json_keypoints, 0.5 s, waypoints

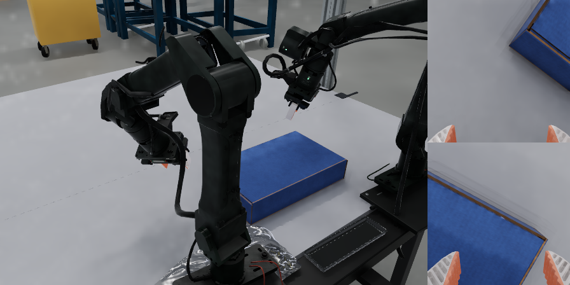R 280 -134 146, 28 13 -95, 49 -87 2, 53. L 281 238 113, 13 -53 -84, -80 -55 23, 57. Camera -404 589 625, 71 -48 -51, -56 -83 0
{"right": {"points": [246.7, -150.2, 259.8, 262.1, -102.2, 144.9, 297.7, -166.1, 146.3]}, "left": {"points": [266.1, 300.7, 213.7, 250.4, 216.3, 121.4, 312.0, 258.7, 104.1]}}

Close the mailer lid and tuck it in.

{"right": {"points": [234.1, -218.2, 272.8, 261.7, -159.8, 160.7, 289.9, -252.6, 161.2]}, "left": {"points": [258.7, 300.0, 241.5, 252.9, 215.4, 145.4, 315.5, 278.3, 128.6]}}
